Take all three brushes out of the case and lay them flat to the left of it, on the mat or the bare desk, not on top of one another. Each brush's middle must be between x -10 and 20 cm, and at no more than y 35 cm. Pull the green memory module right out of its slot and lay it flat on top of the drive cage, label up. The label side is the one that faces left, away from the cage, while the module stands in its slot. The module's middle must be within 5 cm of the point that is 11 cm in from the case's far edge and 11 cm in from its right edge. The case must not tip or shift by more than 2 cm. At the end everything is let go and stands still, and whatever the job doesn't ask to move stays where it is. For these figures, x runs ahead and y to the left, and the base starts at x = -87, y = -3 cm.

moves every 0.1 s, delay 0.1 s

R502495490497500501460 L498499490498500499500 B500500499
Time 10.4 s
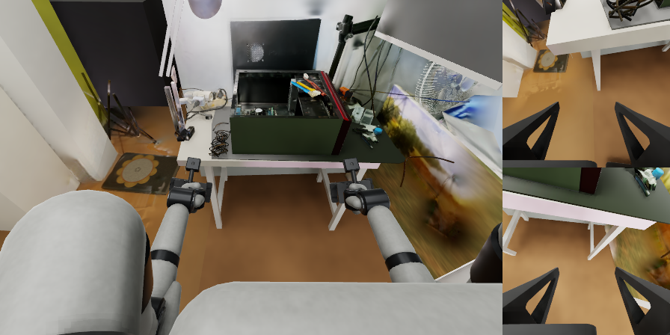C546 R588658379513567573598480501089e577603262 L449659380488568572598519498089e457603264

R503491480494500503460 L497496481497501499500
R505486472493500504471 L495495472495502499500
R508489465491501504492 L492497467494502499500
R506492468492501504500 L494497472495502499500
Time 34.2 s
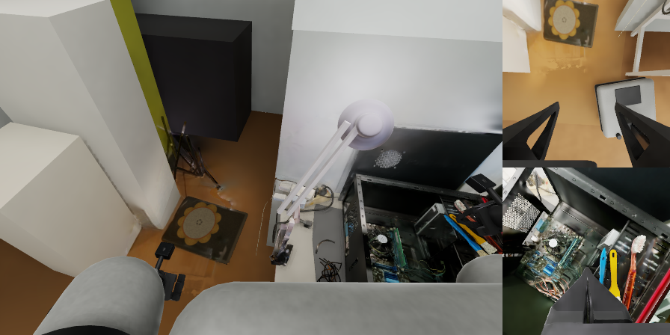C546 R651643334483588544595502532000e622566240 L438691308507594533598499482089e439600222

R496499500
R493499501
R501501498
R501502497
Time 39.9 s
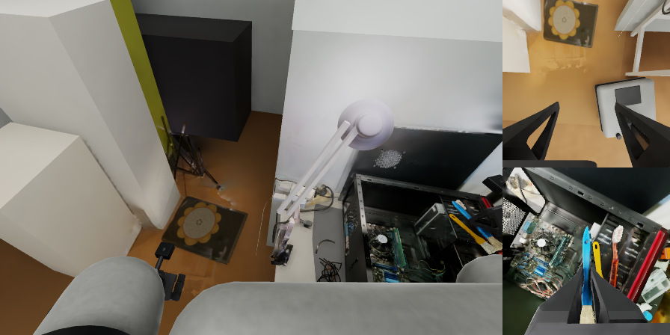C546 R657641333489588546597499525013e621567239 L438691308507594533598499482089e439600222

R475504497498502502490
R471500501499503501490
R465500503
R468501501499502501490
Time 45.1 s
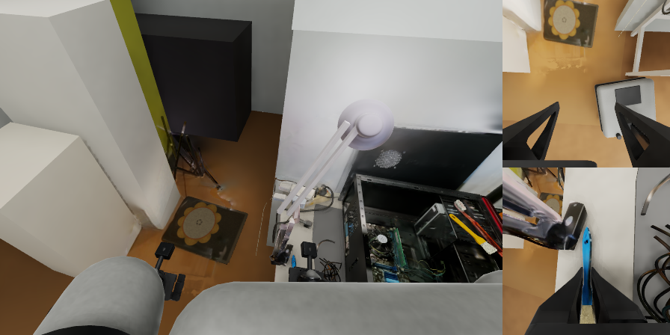C546 R538695315485587547598520494013e551611220 L438691308507594533598499482089e439600222

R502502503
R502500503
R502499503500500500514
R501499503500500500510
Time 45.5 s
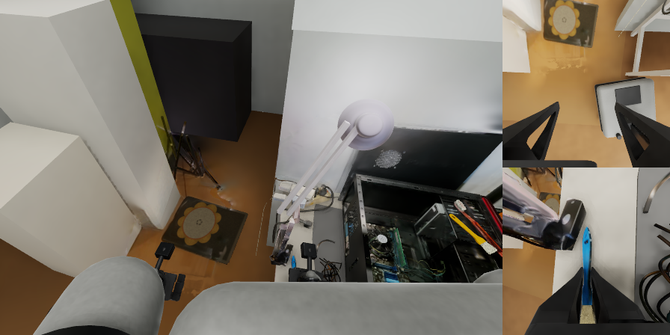C546 R538696315486587547598520494014e551611220 L438691308507594533598499482089e439600222

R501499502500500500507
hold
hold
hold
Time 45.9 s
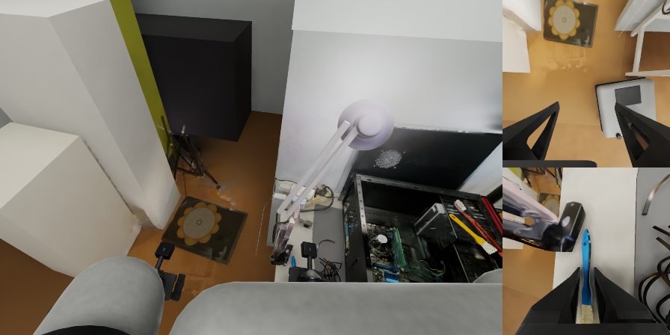C546 R538696315486587548598520493021e551611221 L438691308507594533598499482089e439600222

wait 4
R500487500
R500476500
R503465504
R503465502499499500500
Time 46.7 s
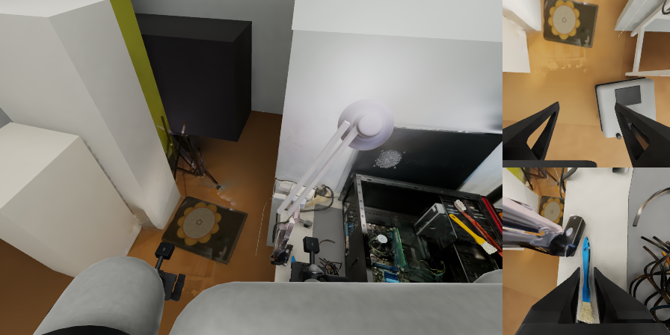C546 R540689318486586549598520494021e552611220 L438691308507594533598499482089e439600222

R510465508499497499500
R518462517499496498500
R524460524499496498500
R527457530501497498500e510504524
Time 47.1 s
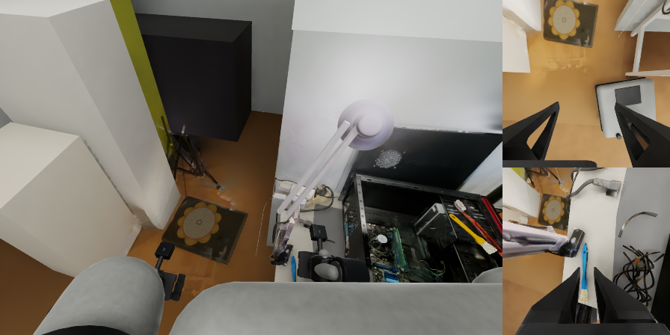C546 R545676321485588545598518497021e555611222 L438691308507594533598499482089e439600222

R523458528501496499500e512503526
R523459526500497499500
R525458527501496499500
R526459526501496499500
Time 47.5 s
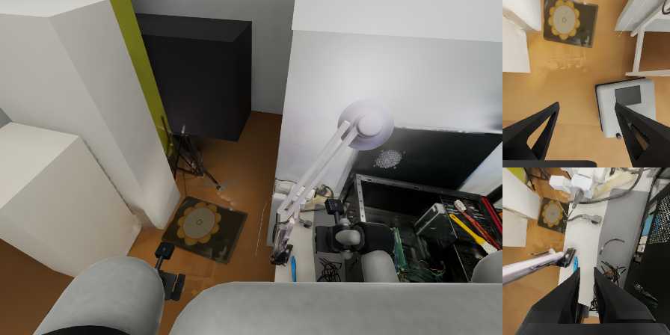C546 R555661331485589544599517501021e561613233 L438691308507594533598499482089e439600222

R533464521500495498512
R537468518500495498512
R539477511501495497508
R535485505501495498500
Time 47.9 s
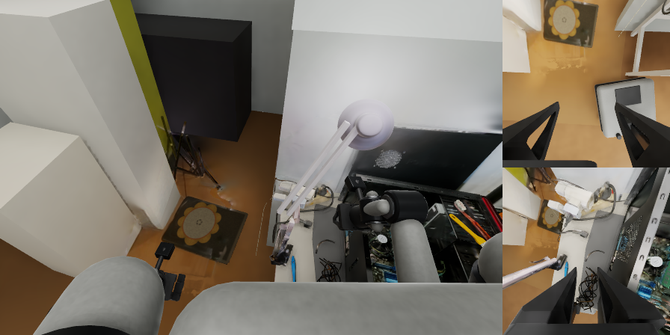C546 R570648340484589543599515506032e573611243 L438691308507594533598499482089e439600222

R531491500501496498500
R532496498500497498500
R532498497501496498500e538481492
R533499496500496498500e538479491
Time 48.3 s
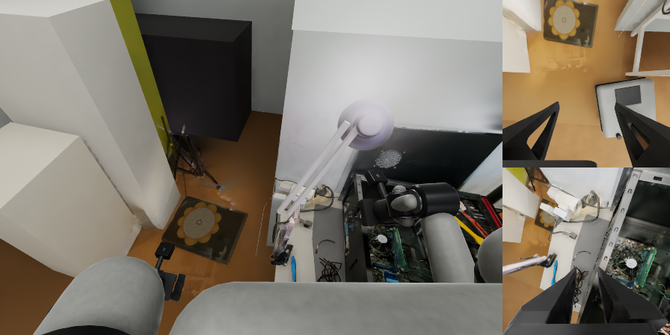C546 R583644340482588543598514511033e585606243 L438691308507594533598499482089e439600222

R537499495500497496500
R535500495500497498500
R531501494500496498500
R532502493499496498500
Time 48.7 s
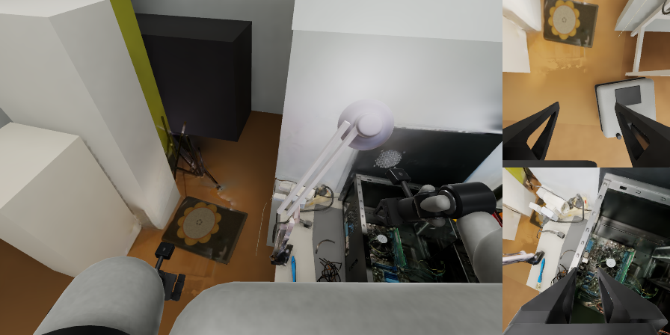C546 R598643340484588544598510515033e598598240 L438691308507594533598499482089e439600222

R533501493500496499500
R533501494500497498500e523477491
R531502493499497498500e521477493
R533501493499496498500
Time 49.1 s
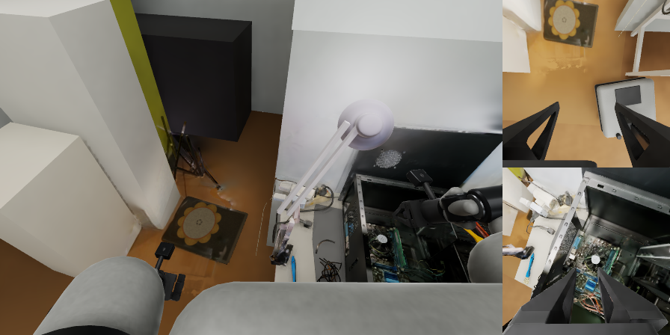C546 R611642338484588544598508519033e606591237 L438691308507594533598499482089e439600222

R534500494500497498500
R532502493500497498500
R533503493499496498500
R533502493499496498500
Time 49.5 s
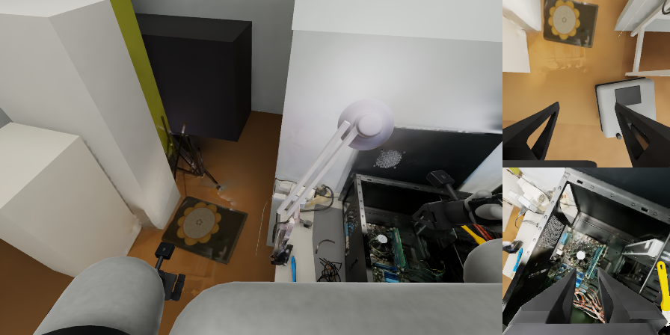C546 R627642336484588544597506524033e612583235 L438691308507594533598499482089e439600222

R533500494500497498500
R534500494500497498500
R532502494499497498500
R532501495500497498500
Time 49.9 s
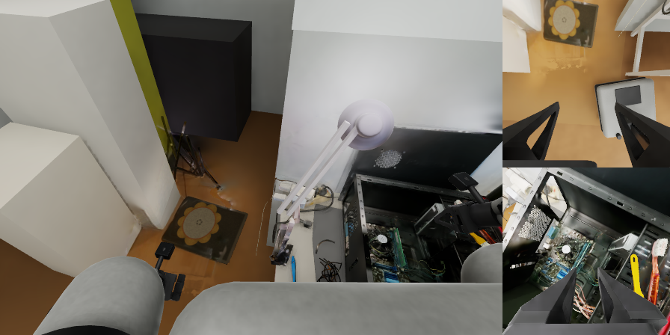C546 R639641335484588544596504527033e615579235 L438691308507594533598499482089e439600222

R534499495500496498500
R533499495500497498500
R533499496500497498500
R531499497500496499500
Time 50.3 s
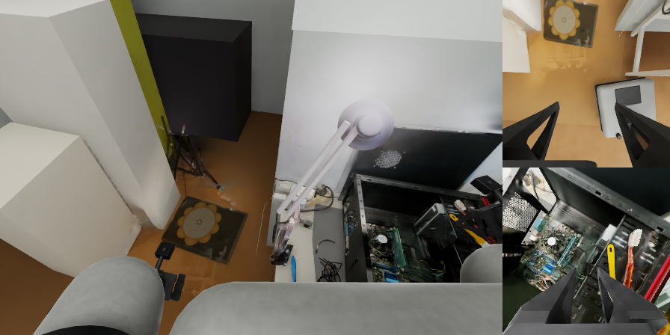C546 R653642332484588544595502531033e618575237 L438691308507594533598499482089e439600222

R528497498500497499500
R516496501
R511502501500498499500
R511507499500497499500
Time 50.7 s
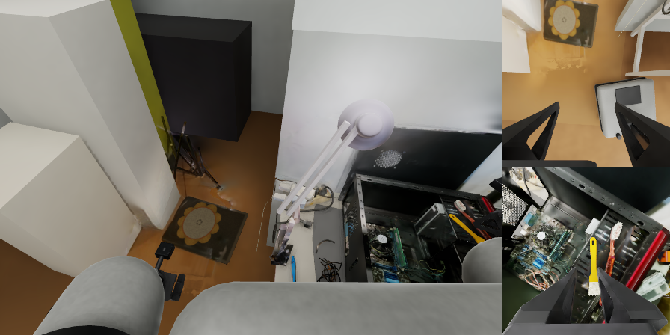C546 R664642332484588544594500534033e619572241 L438691308507594533598499482089e439600222

R512507498
R508503501
R503503503
R500506501
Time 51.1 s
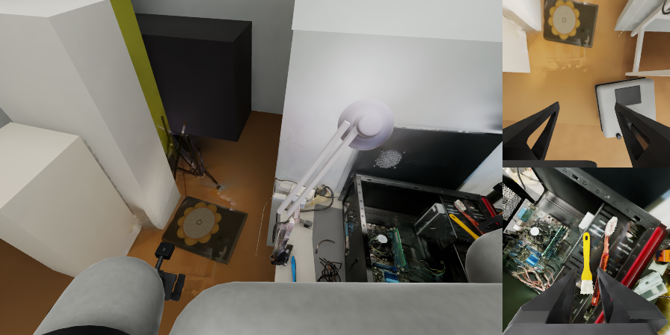C546 R668644331484589543594500534033e620571244 L438691308507594533598499482089e439600222

R498509500
R499510499
R500508501
R500506501
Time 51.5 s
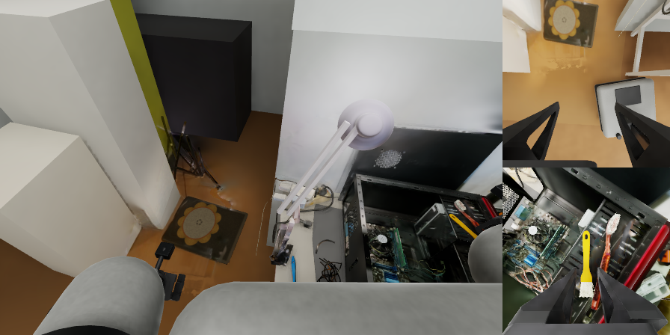C546 R668647331484589543594500535033e619571246 L438691308507594533598499482089e439600222

R499503501
hold
hold
hold
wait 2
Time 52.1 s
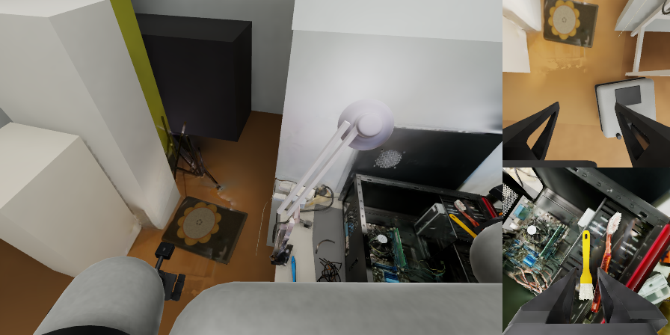C546 R668648331483589543594501535033e619572246 L438691308507594533598499482089e439600222

hold
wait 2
R498501504501500498491
R496502507502500496491
R495507505501500497495
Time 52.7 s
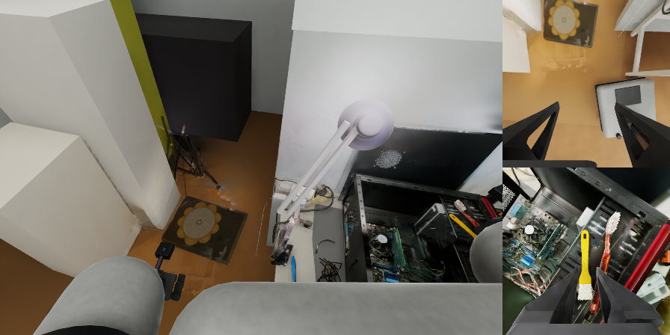C546 R668648332486588544594498535026e619572246 L438691308507594533598499482089e439600222

R497509502
R499509499
R501504501
R502502503
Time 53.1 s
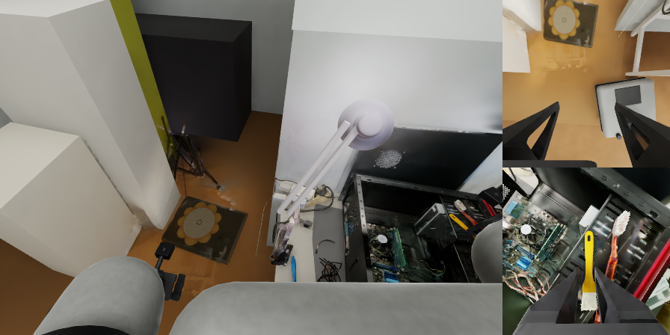C546 R666652332486589544594497535024e618574247 L438691308507594533598499482089e439600222

R502505501
R500506500
R501504500
R501503501
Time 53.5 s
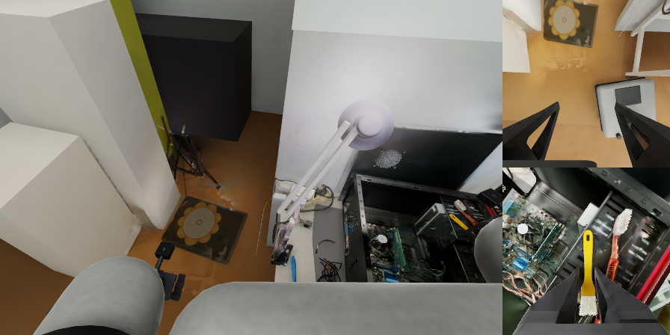C546 R666655333487589544594497535024e617575249 L438691308507594533598499482089e439600222

hold
hold
R500500499500500500477
R500500499500500500477
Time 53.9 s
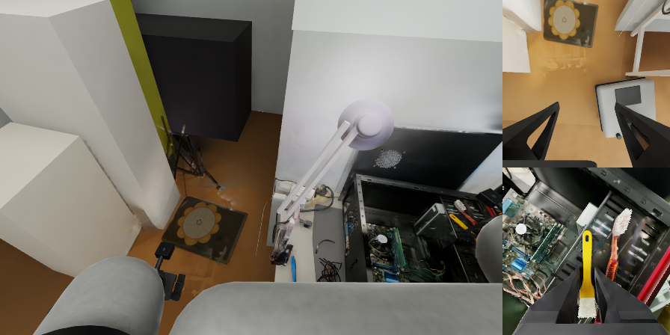C546 R667655333487589545594496535018e617575249 L438691308507594533598499482089e439600222

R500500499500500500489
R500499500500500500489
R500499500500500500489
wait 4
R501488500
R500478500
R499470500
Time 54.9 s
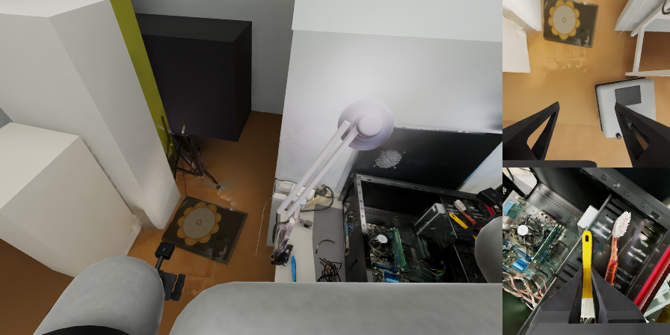C546 R666651334487588546594496535012e618574247 L438691308507594533598499482089e439600222

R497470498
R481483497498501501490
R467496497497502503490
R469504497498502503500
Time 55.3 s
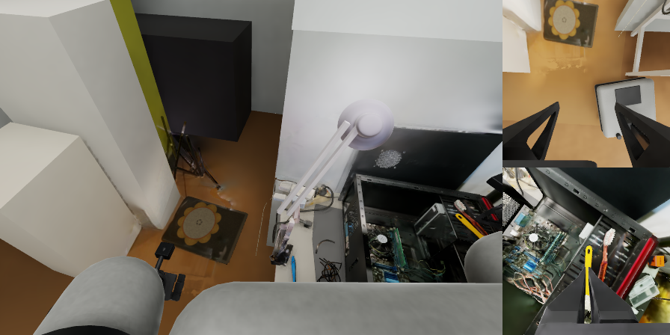C546 R663641335488588546594495534002e619572242 L438691308507594533598499482089e439600222

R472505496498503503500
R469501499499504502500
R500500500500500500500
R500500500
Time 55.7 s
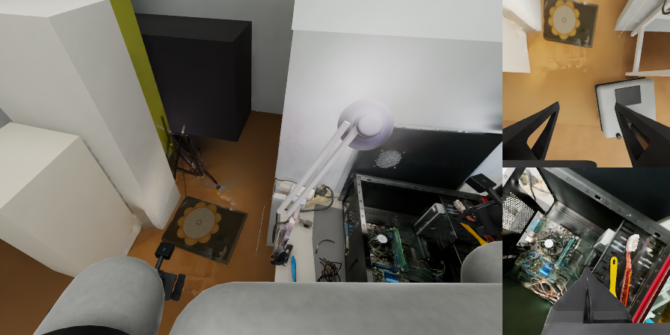C546 R651643335487588545595498532000e618575238 L438691308507594533598499482089e439600222

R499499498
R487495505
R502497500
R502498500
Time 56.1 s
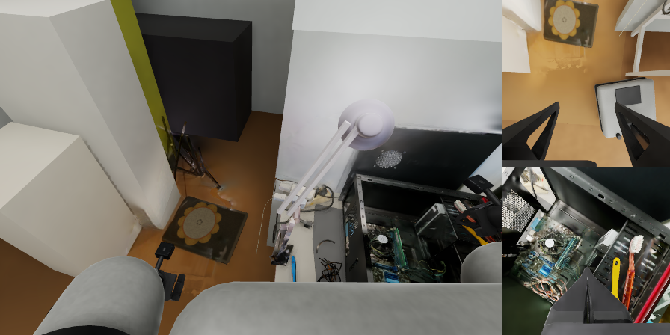C546 R651643335487589544594498533000e618575238 L438691308507594533598499482089e439600222

R502498500
R502498499
R511498496500503501534
R521496494500504501534
R529497492500504502526
R527494495500502502506
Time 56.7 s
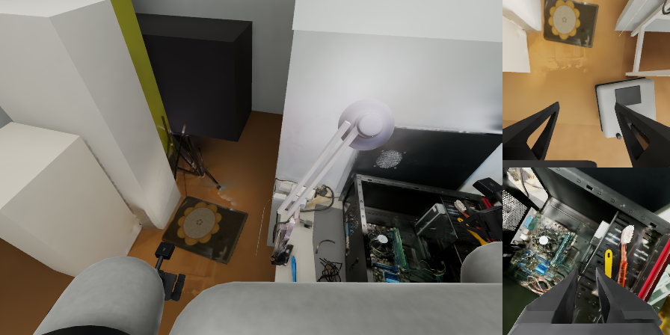C546 R657644332489589545596499527031e618575238 L438691308507594533598499482089e439600222

R524492498
R511495501501499501500
R508501499500500501500
R508506498
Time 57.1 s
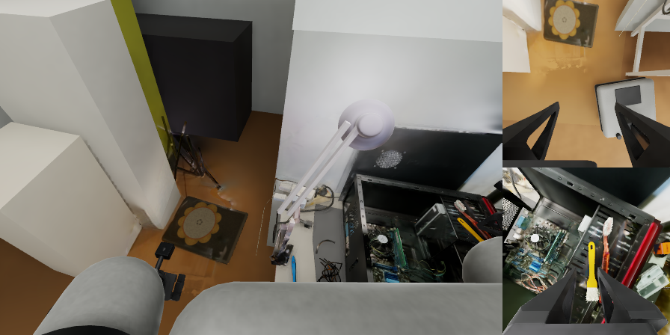C546 R666642331489588545597499524033e619573241 L438691308507594533598499482089e439600222

R509506499500500501500
R505501501
R500501503
R499505502
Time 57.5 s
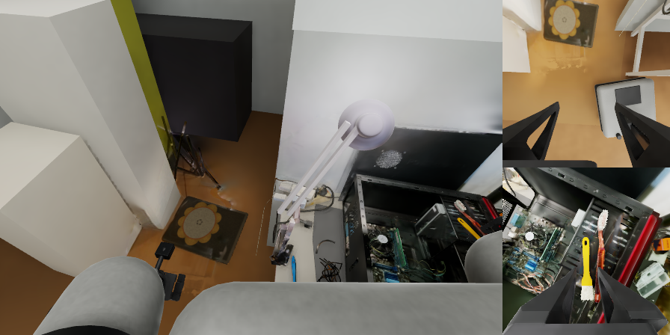C546 R670644330489588545597500523033e619572243 L438691308507594533598499482089e439600222

R498507501
R499507501
R499505502
R499503502
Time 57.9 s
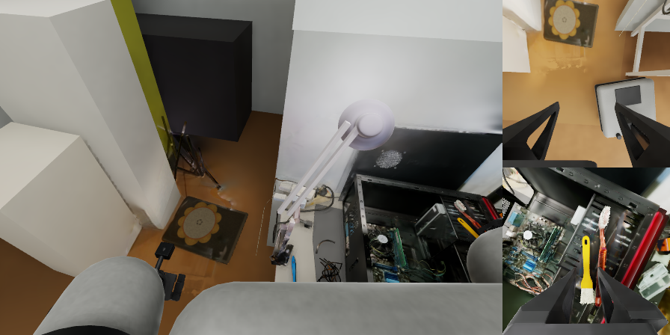C546 R670647329488589545597501523033e619573244 L438691308507594533598499482089e439600222

R498501502
R499500502
R499499502
R498499502
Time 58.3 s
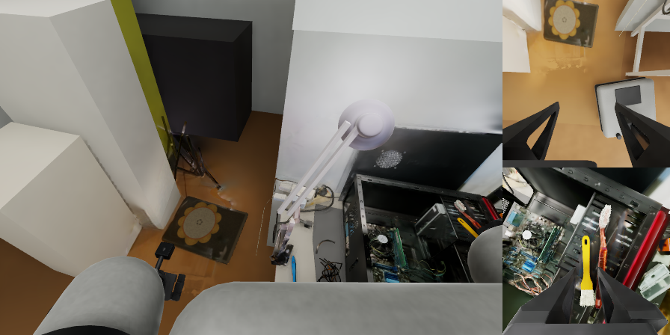C546 R670648329488588545597501523033e619573245 L438691308507594533598499482089e439600222

R498499501
R498499501
hold
hold
hold
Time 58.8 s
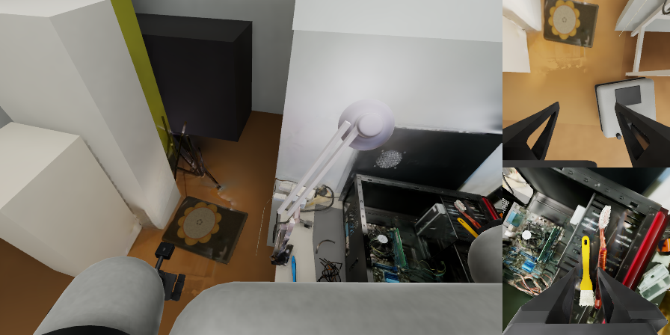C546 R670648330488588545597501524033e619573245 L438691308507594533598499482089e439600222

R498505500500500499491
R498510501499499499491
R497509501499499499495
R501503502
R503502502
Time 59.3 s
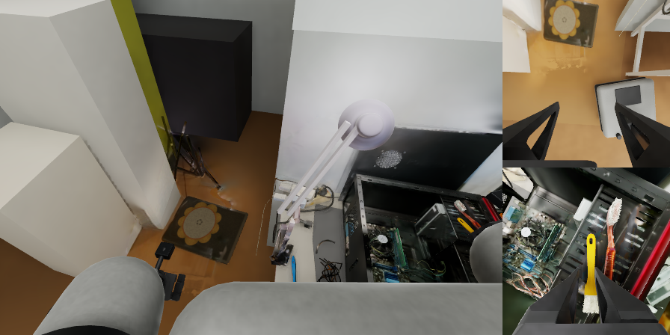C546 R668652329488589544597501525024e618574246 L438691308507594533598499482089e439600222

R503504502
R501506500
R501505500
R502503501
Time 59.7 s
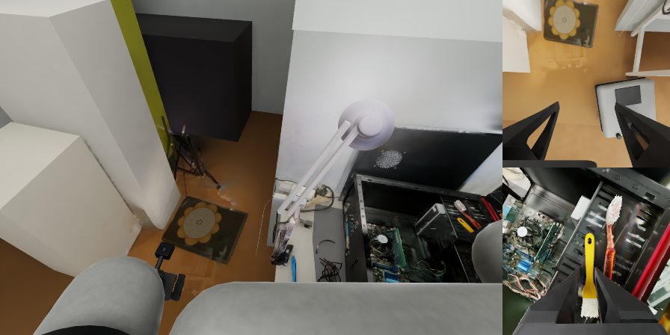C546 R668654330488589544597500526024e618575247 L438691308507594533598499482089e439600222

R502501501
R502501501
R502501501
hold
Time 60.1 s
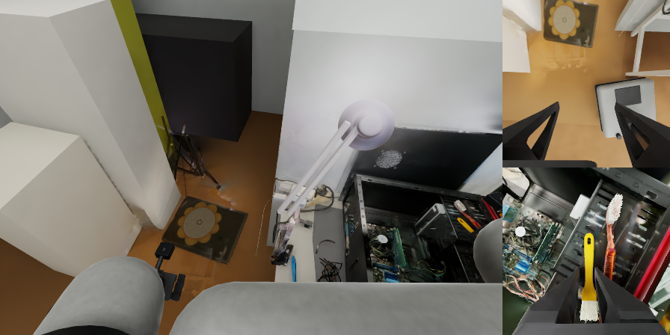C546 R668655330488589544597500526024e617575248 L438691308507594533598499482089e439600222

hold
hold
hold
R500501499500501500476
R500501499500501500476
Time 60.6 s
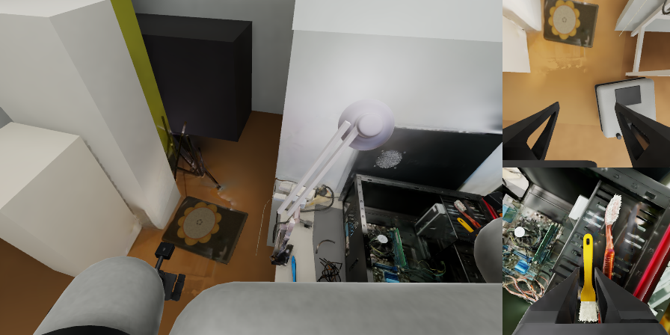C546 R669655330489589545597500525012e617575248 L438691308507594533598499482089e439600222

R500500499500500500490
R499500499500500501490
R500499500500500501490
hold
hold
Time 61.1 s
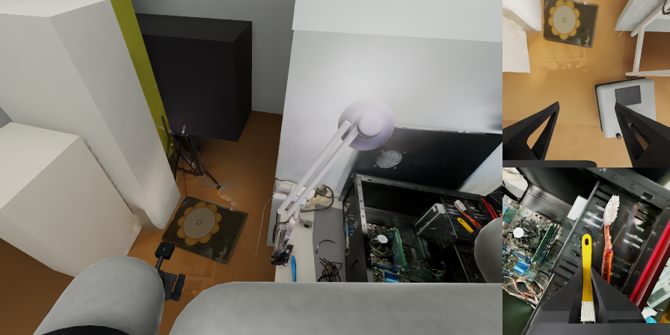C546 R669655330489589545597499525012e617575248 L438691308507594533598499482089e439600222

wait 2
R499498499
R499496499
R501493500
R501492500
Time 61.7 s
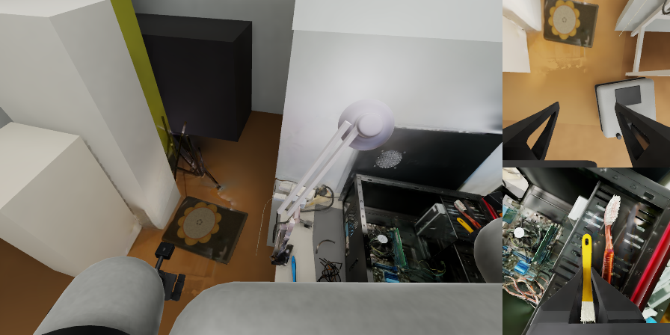C546 R669655330489589545597500525012e617575248 L438691308507594533598499482089e439600222

R502492501
R502493502
R501494502
R501494502
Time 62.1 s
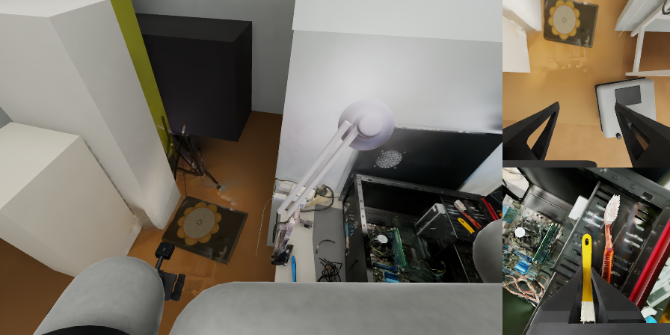C546 R669655330489589545597500525012e618575247 L438691308507594533598499482089e439600222

R501494502
R501495502
R500498501
hold
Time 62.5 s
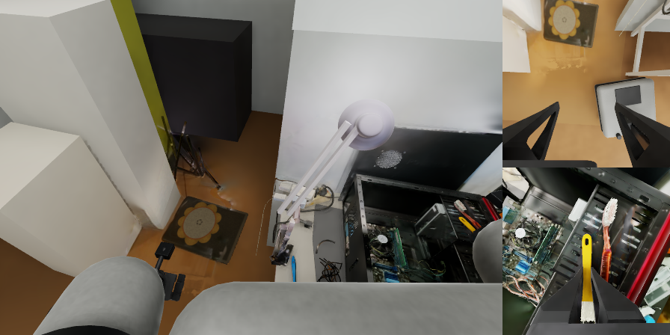C546 R669654330489589545597499525012e618574247 L438691308507594533598499482089e439600222

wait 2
R499489500
R498480500
R499476499
R497480497
R482490497499501500490
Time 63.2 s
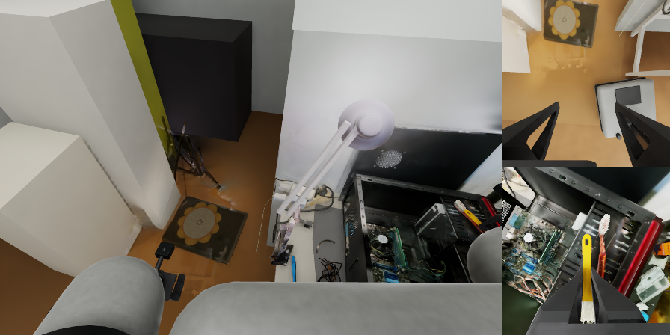C546 R669645332489588546597499525011e619573244 L438691308507594533598499482089e439600222

R469497499498502501490
R462504500
R465506499499502502490
R469504500500503502490
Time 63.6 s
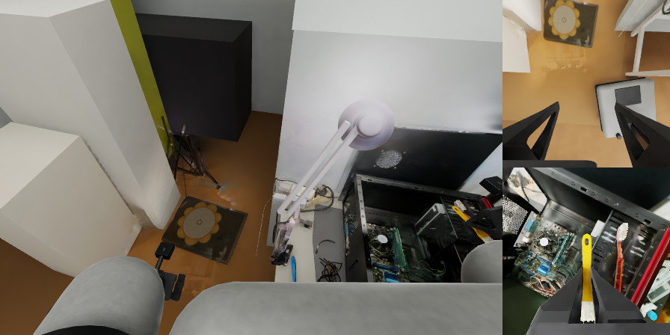C546 R656642332488589545597502524011e618575238 L438691308507594533598499482089e439600222

R469502501500503501490
R467502502499503500490
R468502503499502501490
R468502503500502501490
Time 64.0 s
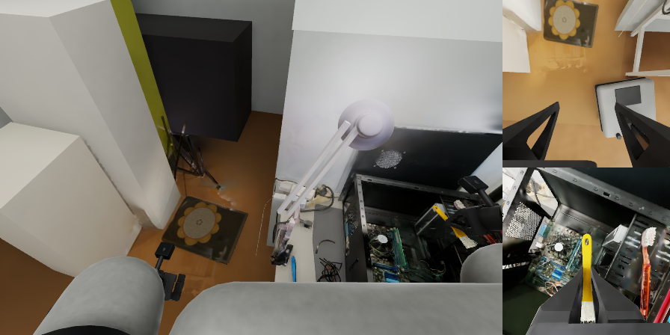C546 R642643333487589544598504520011e615579235 L438691308507594533598499482089e439600222

R465502503500502501490
R465502504500502502490
R467501504500503502490
R467499506
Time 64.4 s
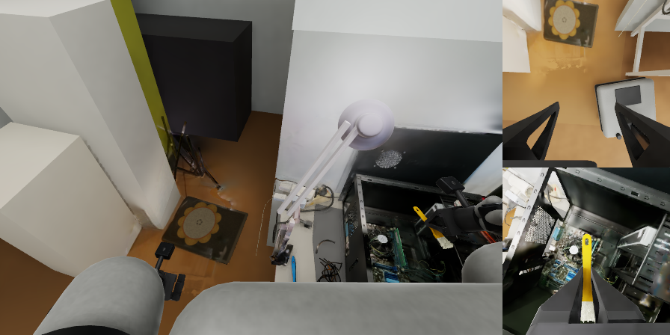C546 R628644334486589543598506518011e612584234 L438691308507594533598499482089e439600222

R466499507500502501490
R467499506
R466498507501502501490
R466498506501502502490
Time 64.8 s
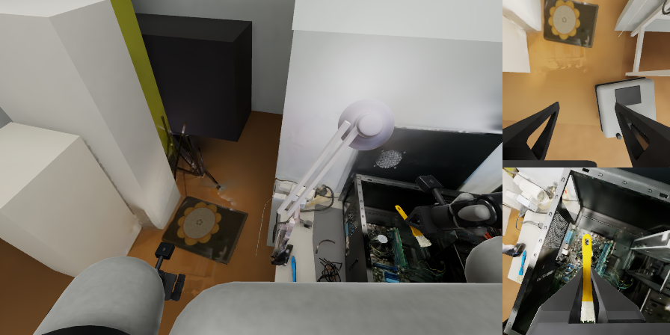C546 R615645335486589543599508515011e608589236 L438691308507594533598499482089e439600222

R466500505500502502490
R465499507500502501490
R466498507501502501490
R467497507501503501490
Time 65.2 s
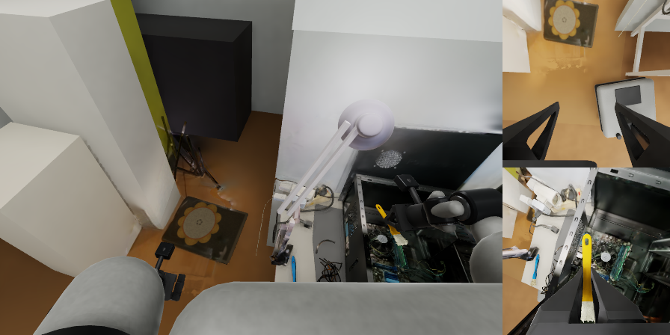C546 R600645337485589542599511513011e601596238 L438691308507594533598499482089e439600222

R467498507
R465498507500502501490e482511510
R467498507501503501490e480511509
R467499506500502501490
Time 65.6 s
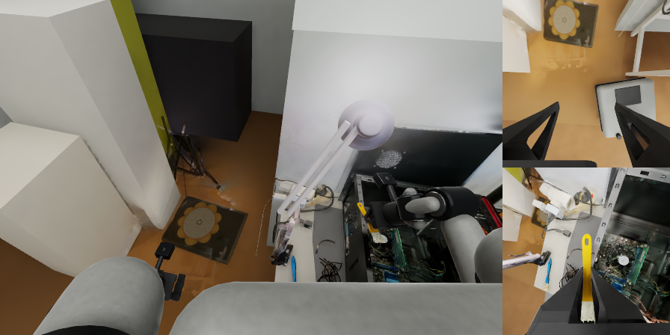C546 R586646338485589542599512510011e592602241 L438691308507594533598499482089e439600222

R466500504500502502490
R468503503
R468508500501503501490
R469510497500503501490e468512497
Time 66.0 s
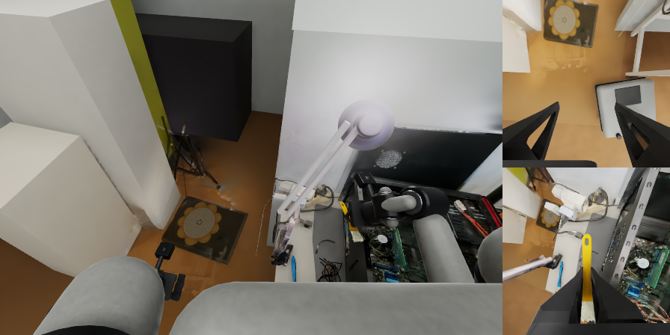C546 R573647340484589543599514508011e583607243 L438691308507594533598499482089e439600222

R473516491
R475521487501502500490
R478523486
R483525484500502498490
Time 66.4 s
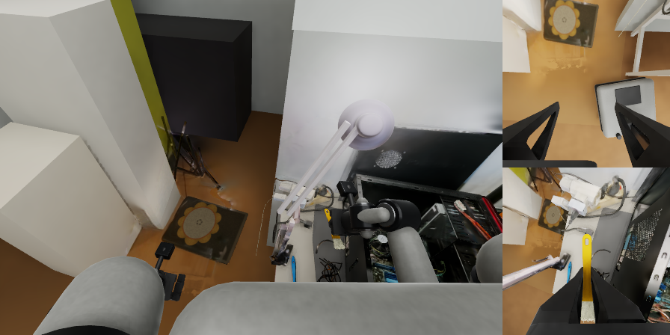C546 R562654336484589543599515506011e574610239 L438691308507594533598499482089e439600222

R487526484501502497490e483502478
R488528482e482502477
R484529479
R484528481501501500490
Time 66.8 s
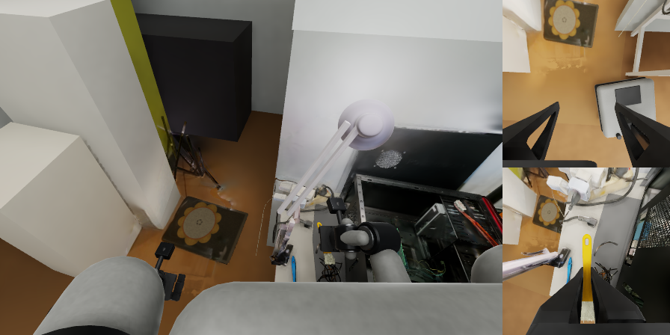C546 R556663330488589545599511504011e568611231 L438691308507594533598499482089e439600222

R487528481
R487530479500501498490e482498480
R489530480500501497490e479498481
R482528479
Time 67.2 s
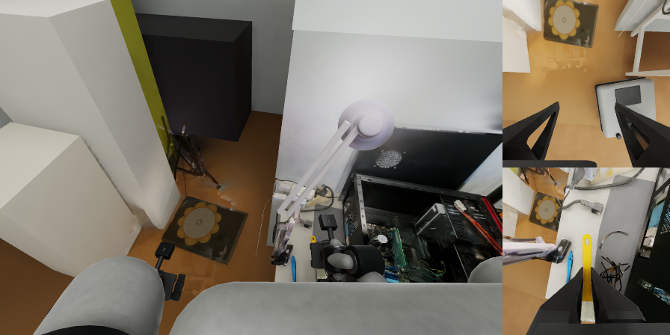C546 R552674323491588546600509503011e565611224 L438691308507594533598499482089e439600222

R485527482500501500490
R490526487
R492520490
R495516494e487499496
